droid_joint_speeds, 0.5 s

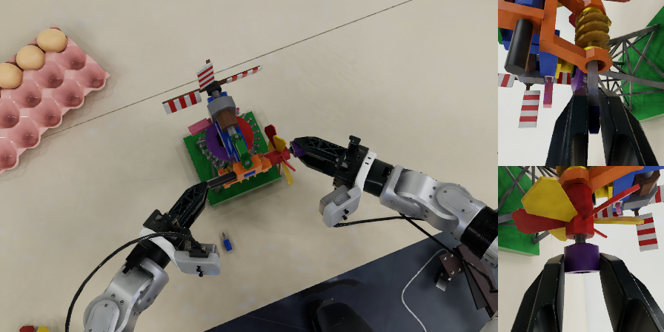R joints -31 -61 38 1 -22 -19 -8, 339 -98 109, 70 69 -17, 25 -1 97, 24. L joints -36 55 -41 1 28 -24 4, 325 58 115, 58 -80 -16, -25 2 -97, 8. Camera 141 53 829, 26 -9 -96, -33 -94 0

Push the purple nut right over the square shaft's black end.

[0.01, 0.01, 0.01, -0.09, 0.00, 0.12, 0.02, 1.00, 0.01, 0.00, 0.00, -0.02, 0.00, 0.02, 0.00, 1.00]
